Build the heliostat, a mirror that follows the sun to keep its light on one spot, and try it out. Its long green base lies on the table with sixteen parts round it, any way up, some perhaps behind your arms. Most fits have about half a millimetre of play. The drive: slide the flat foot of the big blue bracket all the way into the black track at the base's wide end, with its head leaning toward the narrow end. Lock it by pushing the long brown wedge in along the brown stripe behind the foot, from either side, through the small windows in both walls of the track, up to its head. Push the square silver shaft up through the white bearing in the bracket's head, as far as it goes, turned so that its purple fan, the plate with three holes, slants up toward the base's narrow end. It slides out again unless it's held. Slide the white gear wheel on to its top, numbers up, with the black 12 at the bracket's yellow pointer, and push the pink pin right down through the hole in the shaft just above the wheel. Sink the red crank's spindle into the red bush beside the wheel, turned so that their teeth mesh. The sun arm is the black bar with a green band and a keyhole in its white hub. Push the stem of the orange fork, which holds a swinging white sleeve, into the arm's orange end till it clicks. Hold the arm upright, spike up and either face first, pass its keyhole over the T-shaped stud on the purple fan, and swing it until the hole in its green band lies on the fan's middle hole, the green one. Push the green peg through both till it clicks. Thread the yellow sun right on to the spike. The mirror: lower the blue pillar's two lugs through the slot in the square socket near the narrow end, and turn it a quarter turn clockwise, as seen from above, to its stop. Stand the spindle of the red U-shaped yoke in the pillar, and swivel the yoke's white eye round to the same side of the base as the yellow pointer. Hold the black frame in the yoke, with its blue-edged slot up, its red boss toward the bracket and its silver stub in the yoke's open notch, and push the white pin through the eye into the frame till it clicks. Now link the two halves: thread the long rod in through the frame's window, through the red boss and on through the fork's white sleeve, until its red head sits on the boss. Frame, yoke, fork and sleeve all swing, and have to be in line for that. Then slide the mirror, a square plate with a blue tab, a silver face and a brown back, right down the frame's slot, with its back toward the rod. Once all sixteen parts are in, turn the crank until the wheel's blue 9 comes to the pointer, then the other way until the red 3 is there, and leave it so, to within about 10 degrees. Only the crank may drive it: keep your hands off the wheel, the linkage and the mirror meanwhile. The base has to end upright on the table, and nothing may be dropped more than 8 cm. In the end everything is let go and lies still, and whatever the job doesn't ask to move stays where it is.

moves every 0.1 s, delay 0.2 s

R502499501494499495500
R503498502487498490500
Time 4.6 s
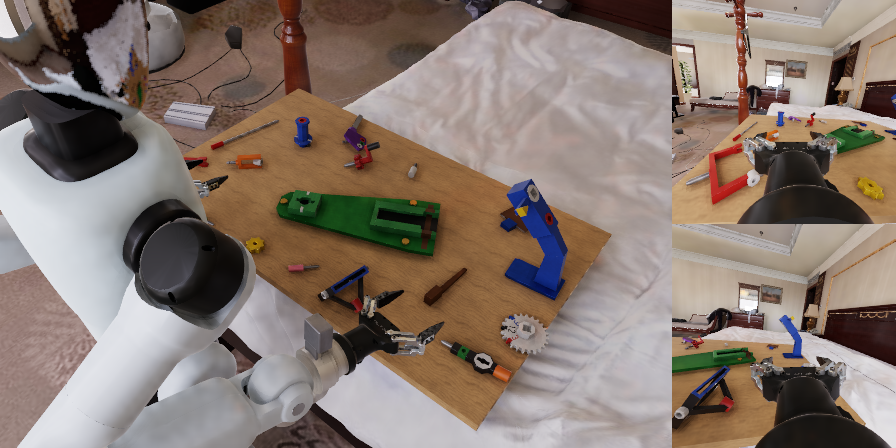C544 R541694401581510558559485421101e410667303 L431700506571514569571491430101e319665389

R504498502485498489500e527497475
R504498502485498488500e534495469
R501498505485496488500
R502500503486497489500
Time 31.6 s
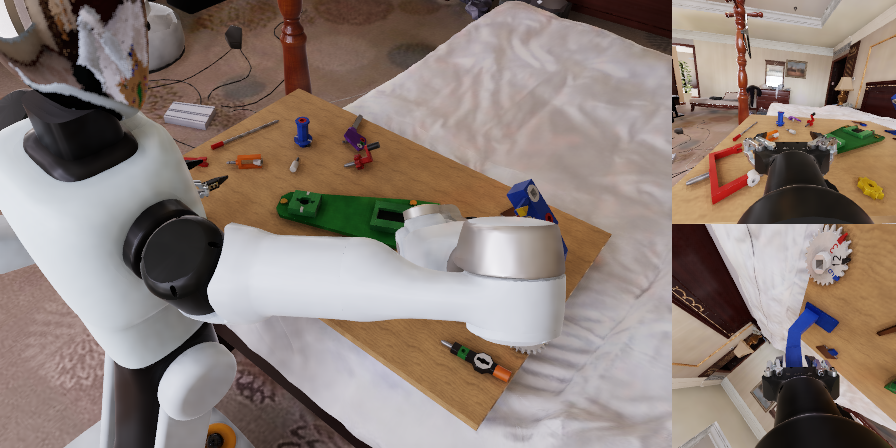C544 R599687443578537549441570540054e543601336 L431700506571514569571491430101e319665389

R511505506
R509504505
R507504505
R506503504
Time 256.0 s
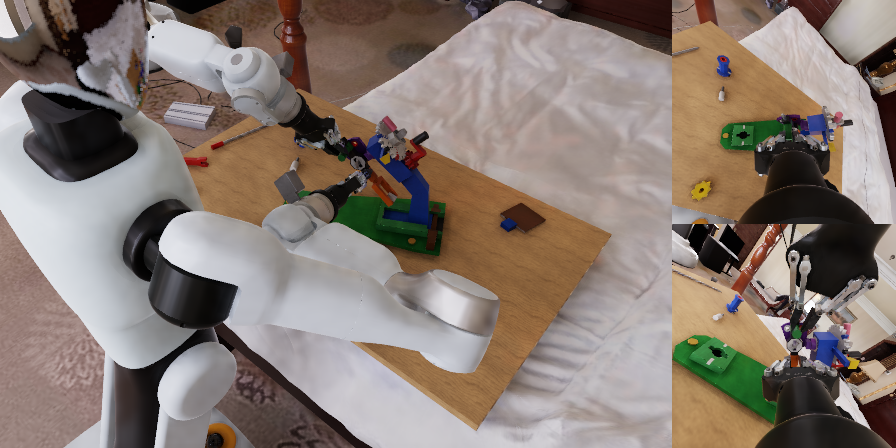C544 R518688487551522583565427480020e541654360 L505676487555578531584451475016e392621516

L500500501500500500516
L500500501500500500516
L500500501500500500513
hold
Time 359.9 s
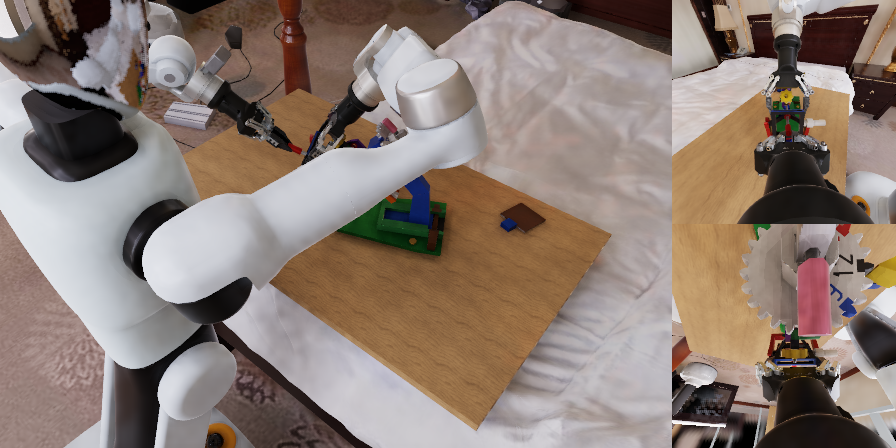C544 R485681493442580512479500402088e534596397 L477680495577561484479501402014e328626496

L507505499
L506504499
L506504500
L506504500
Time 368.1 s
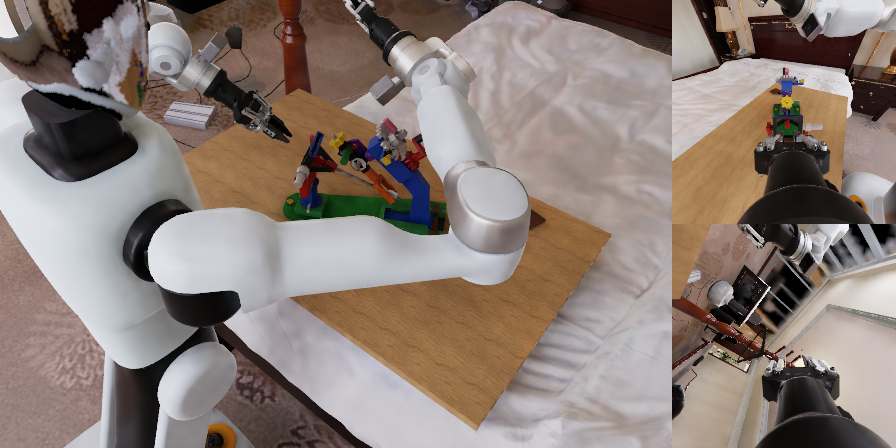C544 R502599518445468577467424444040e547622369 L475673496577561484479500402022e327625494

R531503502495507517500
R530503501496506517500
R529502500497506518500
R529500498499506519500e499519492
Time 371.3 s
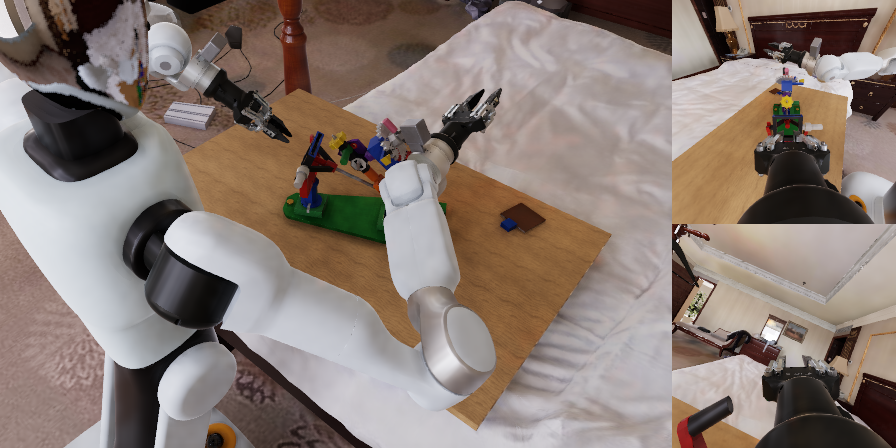C544 R581648497564483575565459436040e536664349 L475673496577561484479500402022e327623494

R506522491500503508500
R508528488500504510500
R508534486499505511500
R505522491499503507500
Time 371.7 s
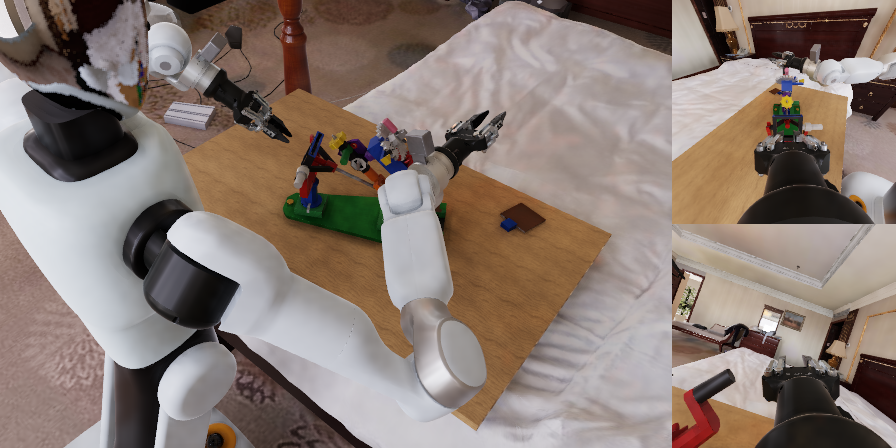C544 R584659493569492572567467433040e533668348 L475673496577561484479500402022e327623494

R504522492500503507500
R505529488500504509500e490514496
R505535486499504510500
R504524490499503507500
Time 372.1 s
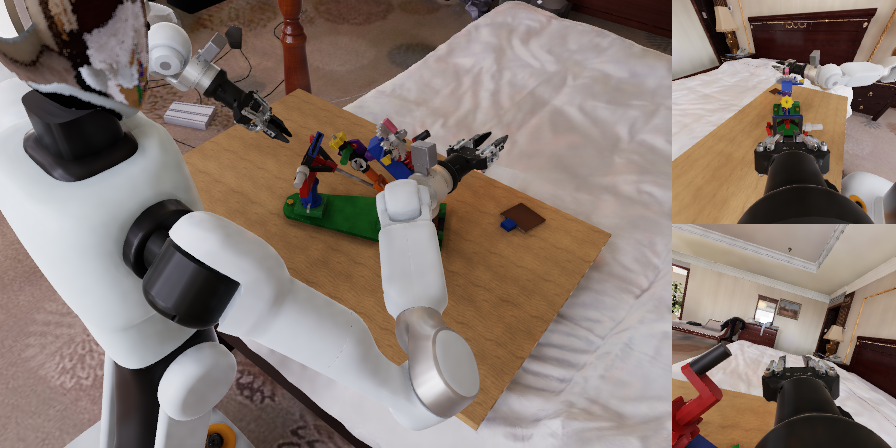C544 R586669489573501569567475430040e531671346 L475673496577561484479500402022e327623494

R504522490499504507500
R504530488499504509500
R503536486499504510500
R503524490499503506500
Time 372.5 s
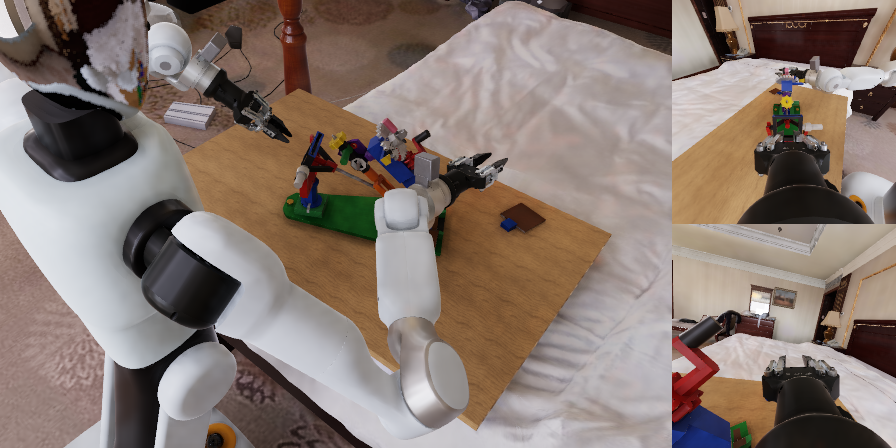C544 R587681485575511565566482427040e527675344 L475673496577561484479500402022e327623494

R501523490499503506500e490511497
R501529487499504508500e487513496
R500537485499505510500
R502524489499503507500
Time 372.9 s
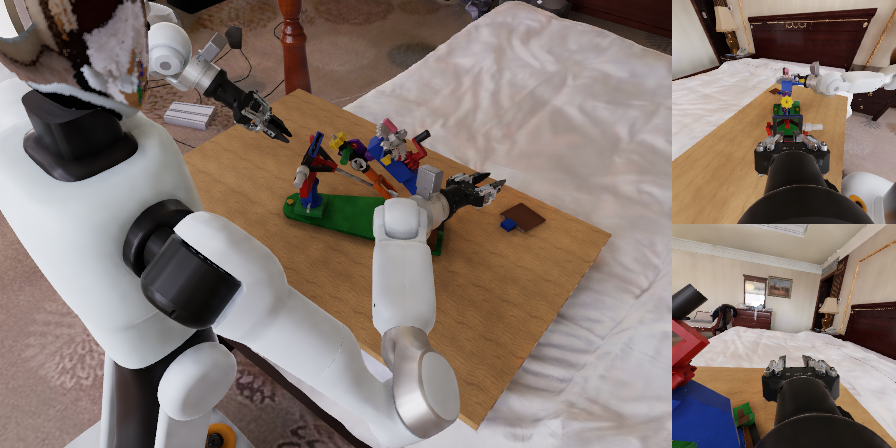C544 R587692480576520562564488424040e524679343 L475673496577561484479500402022e327623494

R500524490499503506500
R500528488499504507500
R498532487499504508500
R500524489499503507500
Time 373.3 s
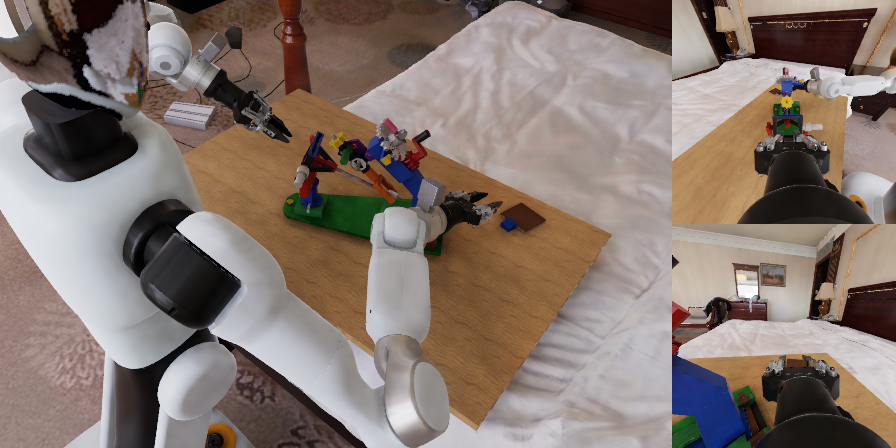C544 R587703476577529558562494421040e521682342 L475673496577561484479500402022e327623494

R503519494500502505500
R506515498500502503500e493507503
R506515499499502503500e494507504
R505512499
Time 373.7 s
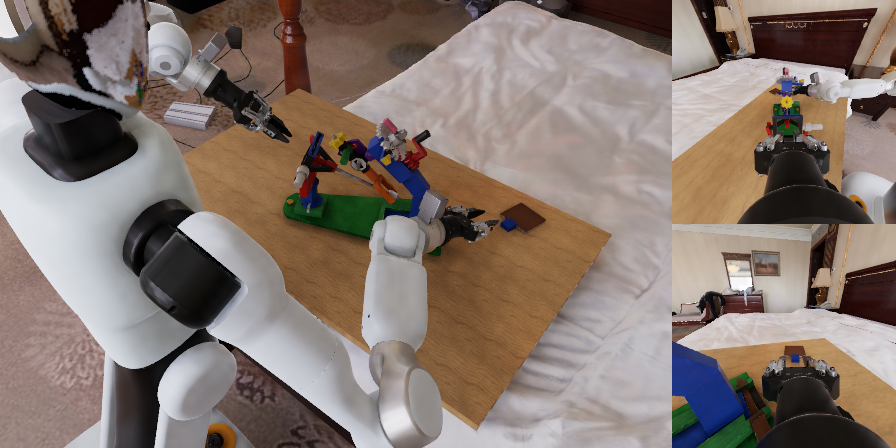C544 R587711474576534555559498420040e519684341 L475673496577561484479500402022e327623494

R504509498500501502500
R503508499
R503508499500501502500
R504509499
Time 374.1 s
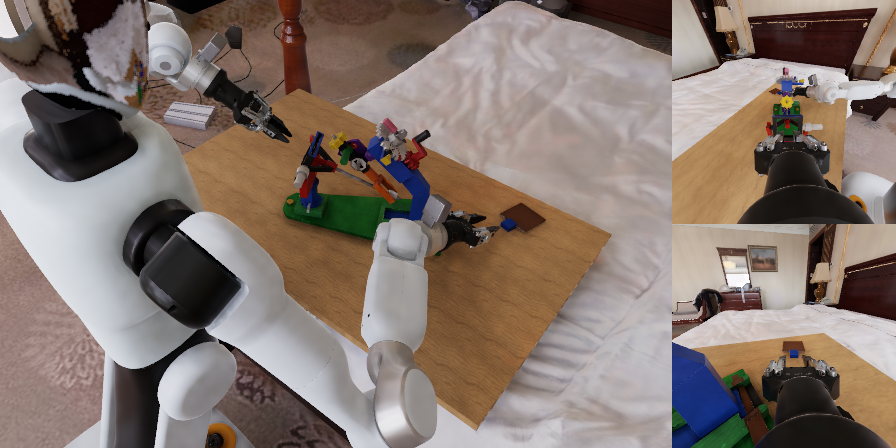C544 R588715474576536554559499419040e518685342 L475673496577561484479500402022e327623494

R504507499
R503504499
hold
hold
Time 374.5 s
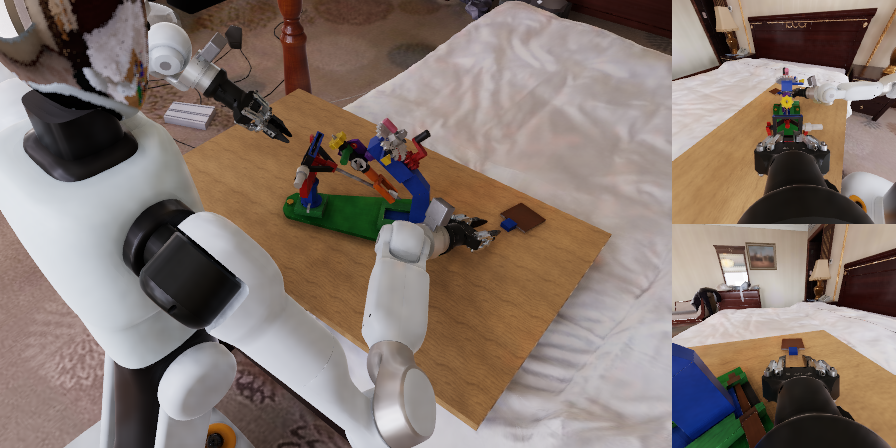C544 R590718473576538554558500419040e518685343 L475673496577561484479500402022e327623494

hold
R510506507
R518510513
R518509510499501501500
R515508508
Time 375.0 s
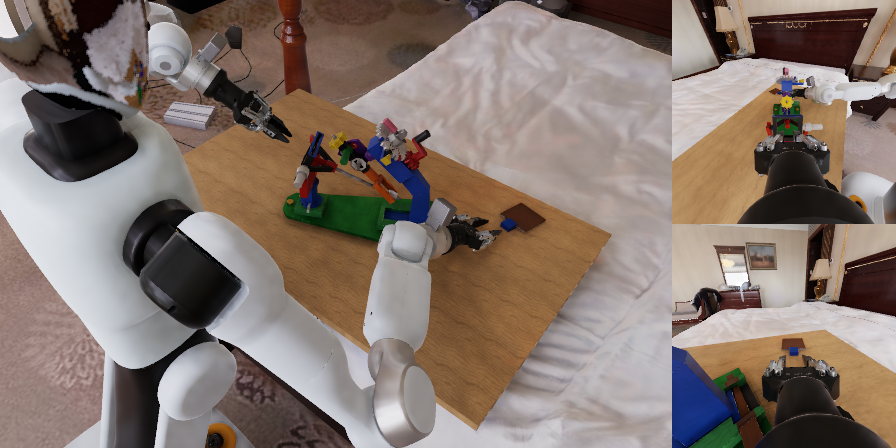C544 R593720476575537554558500419040e518686345 L475673496577561484479500402022e327623494

R512507509
R511506507
R509504505
R508504504
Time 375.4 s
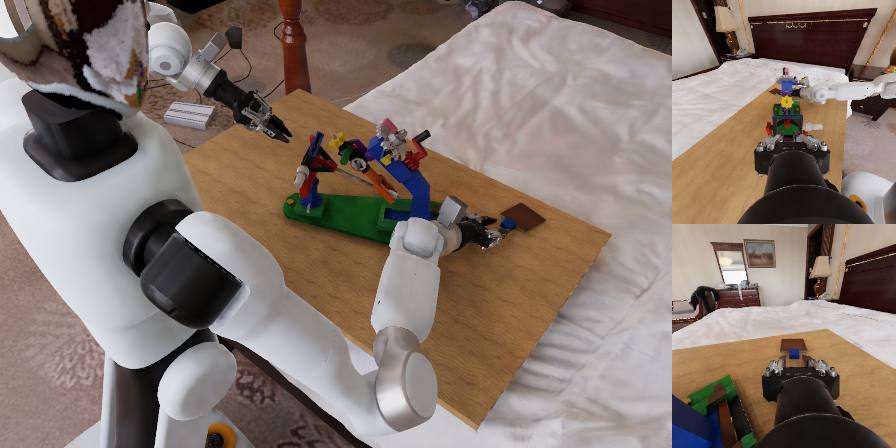C544 R598722479575539553558500418040e519686351 L475673496577561484479500402022e327623494

R504503502
R504502502
R505502504
R506502504
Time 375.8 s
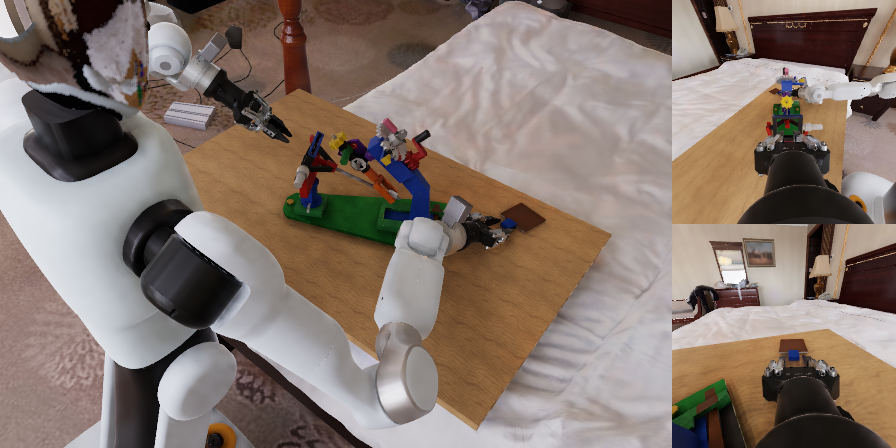C544 R600723481575539553558500418040e519685353 L475673496577561484479500402022e327623494

R506503504
R503502502
hold
hold
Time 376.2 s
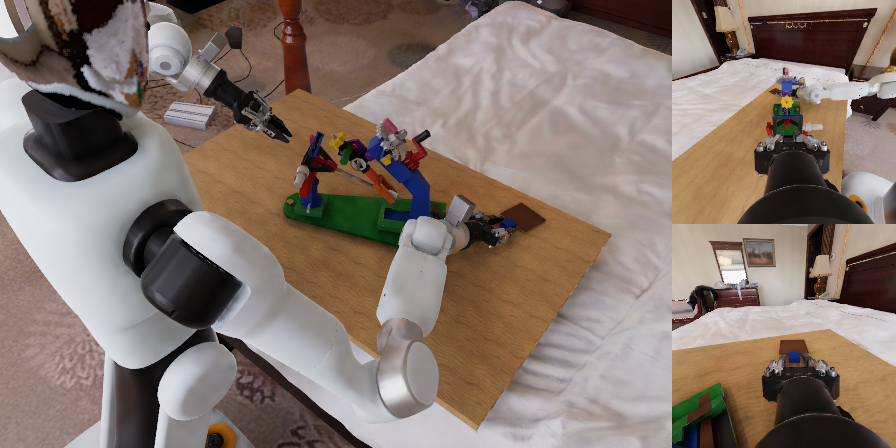C544 R602724482575539553558500418040e519685355 L475673496577561484479500402022e327623494

hold
hold
R500500500500500500460
R500500500500500500460
R500500500500500500473
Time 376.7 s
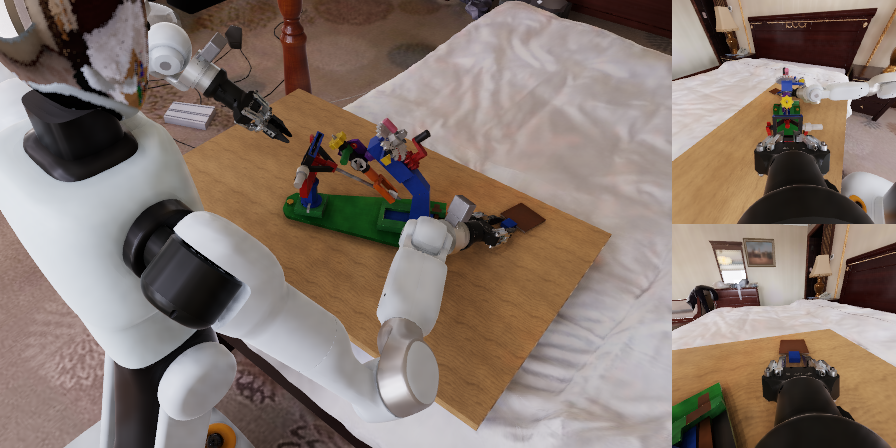C544 R602724482575539553558500418028e519685355 L475673496577561484479500402022e327623494

R500500500500500500475
R500500500500500500475
R500500500500500500475
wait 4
R500488500
R500476501500499499490
R500458505499494495490
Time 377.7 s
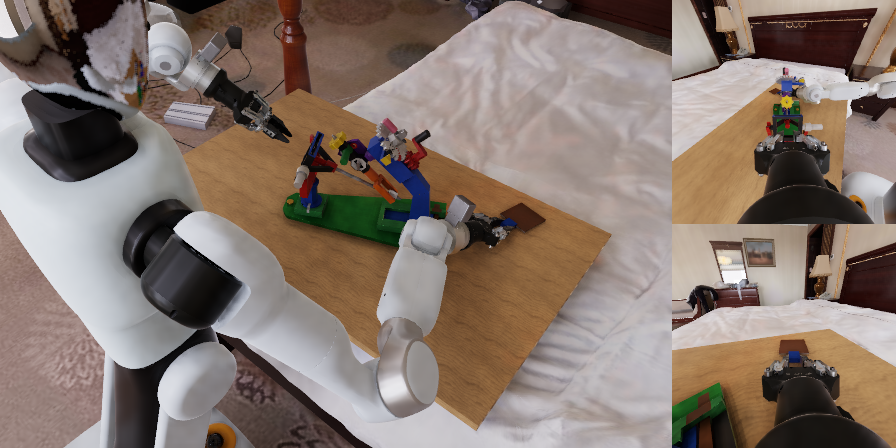C544 R602724482575539553558499418026e520684354 L475673496577561484479500402022e327623494

R499448508499490491490
R496450510498487489490
R491458510496485488490
R489463508495485487490e511485484
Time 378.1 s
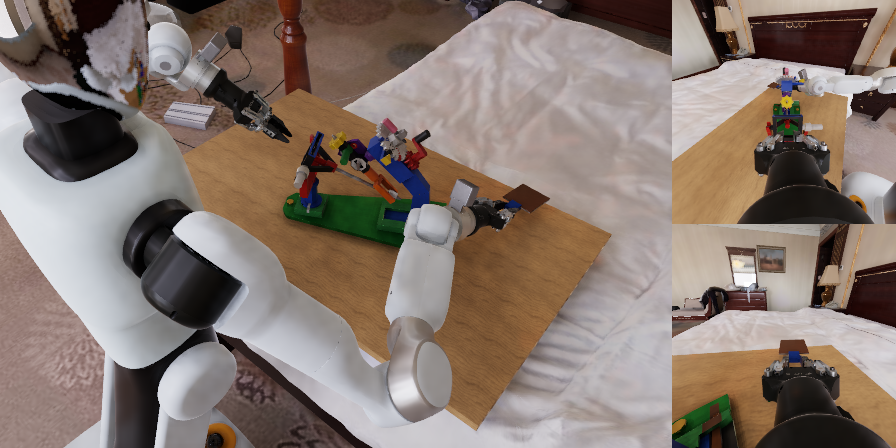C544 R601707485572533561567491426026e525679350 L475673496577561484479500402022e327623494

R487465507495486487490e510485485
R485468505495487488490
R485469504494487487490
R483470504493487487490
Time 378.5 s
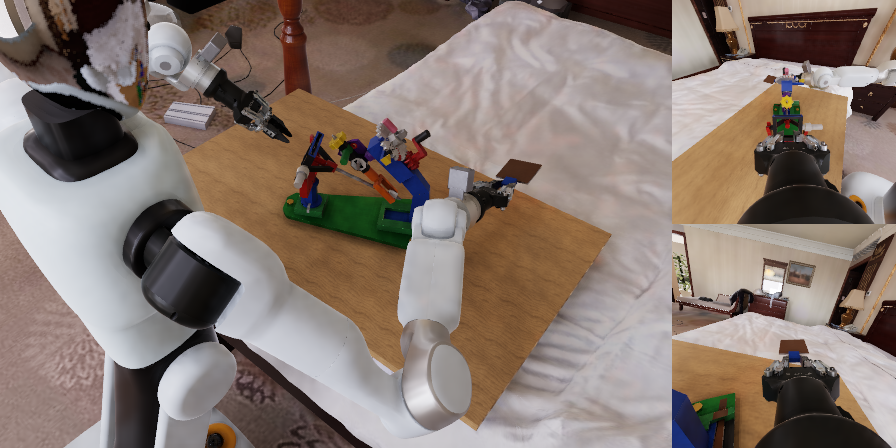C544 R596693488563526573577472443026e530672343 L475673496577561484479500402022e327623494

R482471504493487487490
R482471503494488486490
R482473502494489485490
R481474502494489485490
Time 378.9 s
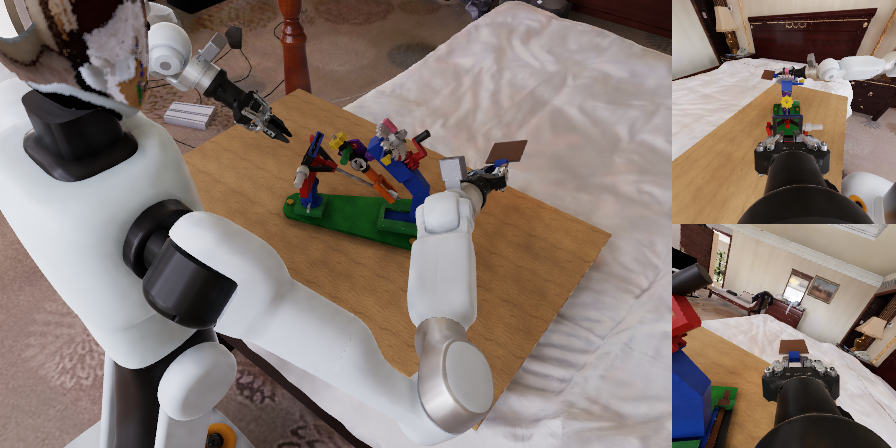C544 R589682489553523581579452462026e534663337 L475673496577561484479500402022e327623494

R481473502494489485490
R481472502495489485490
R481472503496490484490
R481473503496490484490
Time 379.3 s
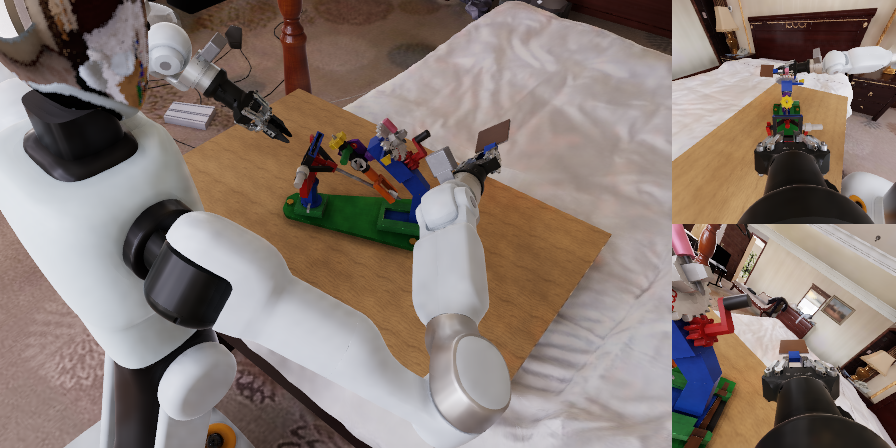C544 R581673490544520587571432479026e537655333 L475673496577561484479500402022e327623494

R480473503496490484490
R481472502498490483490
R479473502499490483490
R479475501498491483490
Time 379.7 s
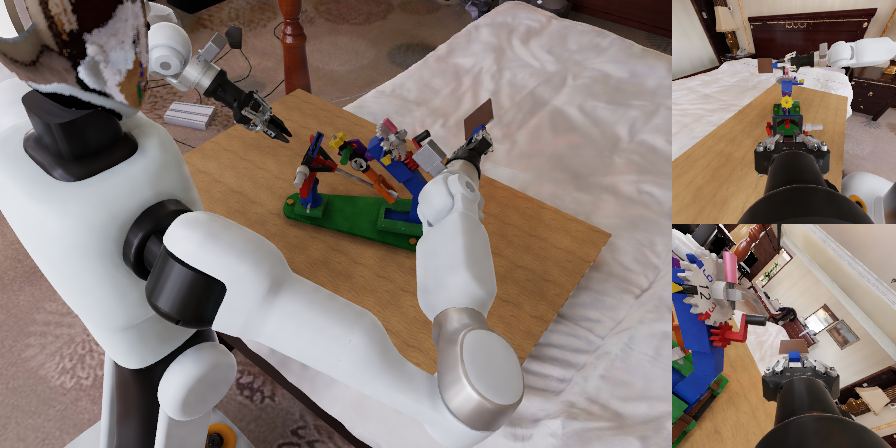C544 R573662491536515592554416493026e539648331 L475673496577561484479500402022e327623494

R478474501499490483490
R478474501500490484490e499495494
R479477500500490484490e499496494
R477477499501490484490
